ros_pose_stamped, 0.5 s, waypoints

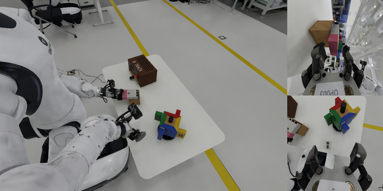R 374 -264 217, 73 15 -67, 21 -98 1, 110. L 383 81 88, 91 -41 -10, 9 -4 100, 52. Camera 281 -559 865, 24 57 -78, 92 -39 0
right_pose: {position: {x: 0.3739, y: -0.2642, z: 0.2174}, orientation: {x: -0.908, y: -0.095, z: -0.406, w: 0.040}}
right_gripper: {position: 0.1098}
left_pose: {position: {x: 0.3830, y: 0.0809, z: 0.0882}, orientation: {x: 0.622, y: 0.402, z: 0.364, w: 0.565}}
left_gripper: {position: 0.0525}

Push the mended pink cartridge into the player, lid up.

right_pose: {position: {x: 0.3738, y: -0.2642, z: 0.2173}, orientation: {x: -0.908, y: -0.096, z: -0.407, w: 0.039}}
right_gripper: {position: 0.1104}
left_pose: {position: {x: 0.3997, y: 0.0715, z: 0.0854}, orientation: {x: 0.623, y: 0.402, z: 0.362, w: 0.565}}
left_gripper: {position: 0.0521}
